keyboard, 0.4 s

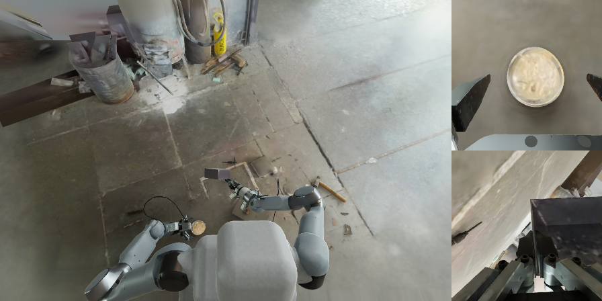R -1 1366 414, -68 31 67, -61 -74 -29, 4. L -190 1421 104, 61 79 11, 19 -1 -98, 101. Camera 1499, 0 91 41, 100 0 0

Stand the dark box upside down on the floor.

R> a25 f3 s1 i11 q10 l9 x4
